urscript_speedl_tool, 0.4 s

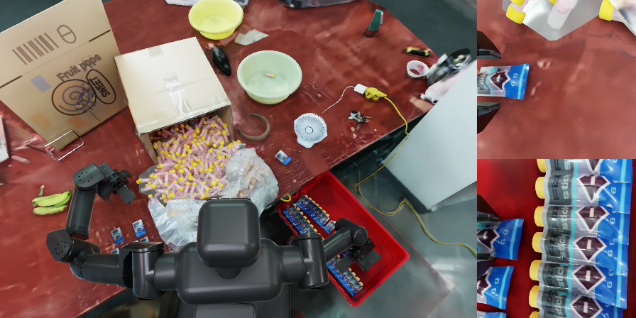R 533 1448 259, 13 98 12, -63 -1 77, 30. L -553 1254 520, -13 98 16, -72 2 -70, 48. Camera 1282, -1 88 47, 100 1 0

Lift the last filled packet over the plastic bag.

speedl(in_tool([0.000, 0.000, 0.000, 0.00, 0.00, 0.00]), a=5) # right
rq_move(180) # right
speedl(in_tool([0.001, 0.000, 0.018, 0.00, 0.00, 0.00]), a=5) # left
rq_move(235) # left
